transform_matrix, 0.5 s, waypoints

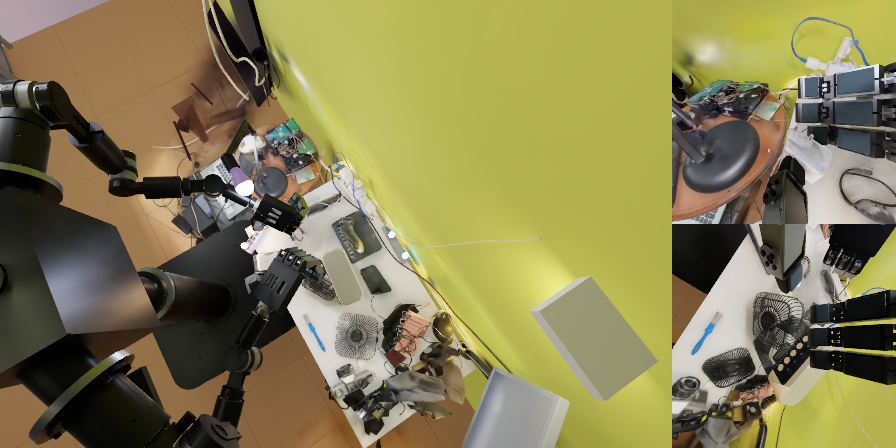R 336 -163 231, 20 -23 -95, -96 14 -24, 40, tips -111 -65 131, -108 -110 130, -83 -129 131, -61 -148 125. L 427 101 61, 41 61 -68, 87 -47 11, 18, tips -113 69 128, -104 106 126, -67 108 121, -46 128 115. Camera 393 -329 1278, 13 22 -97, 85 -52 0
right matrix: -0.188 -0.961 0.203 0.336 -0.964 0.141 -0.227 -0.163 0.189 -0.238 -0.953 0.231; gripper: 0.040; thumb: -0.111 -0.065 0.131; index: -0.108 -0.110 0.130; middle: -0.083 -0.129 0.131; ring: -0.061 -0.148 0.125
left matrix: 0.250 0.875 0.414 0.427 0.638 -0.471 0.609 0.101 0.728 0.112 -0.676 0.061; gripper: 0.018; thumb: -0.113 0.069 0.128; index: -0.104 0.106 0.126; middle: -0.067 0.108 0.121; ring: -0.046 0.128 0.115

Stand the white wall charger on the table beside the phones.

right matrix: -0.188 -0.961 0.203 0.336 -0.964 0.140 -0.227 -0.163 0.189 -0.238 -0.953 0.231; gripper: 0.039; thumb: -0.110 -0.065 0.131; index: -0.107 -0.110 0.130; middle: -0.083 -0.128 0.131
left matrix: 0.250 0.875 0.414 0.394 0.639 -0.470 0.609 0.065 0.728 0.112 -0.677 0.063; gripper: 0.017; thumb: -0.113 0.069 0.127
